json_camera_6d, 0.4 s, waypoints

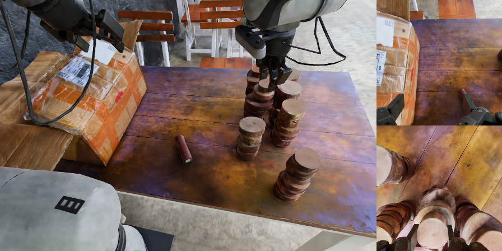R 240 -127 638, 11 65 76, -29 -71 65, 44. L -192 -176 485, 22 22 95, 97 9 -24, 88. Camera 617, -11 -64 -76
{"right": {"position": [0.240, -0.127, 0.638], "rotation": [-0.950, 0.290, -0.112, -0.292, -0.706, 0.645], "gripper": 0.044}, "left": {"position": [-0.192, -0.176, 0.485], "rotation": [0.134, -0.972, 0.191, 0.967, 0.087, -0.239], "gripper": 0.088}}

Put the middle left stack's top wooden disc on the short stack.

{"right": {"position": [0.237, -0.150, 0.613], "rotation": [-0.950, 0.291, -0.111, -0.291, -0.704, 0.648], "gripper": 0.004}, "left": {"position": [-0.192, -0.176, 0.485], "rotation": [0.134, -0.972, 0.191, 0.967, 0.087, -0.239], "gripper": 0.088}}
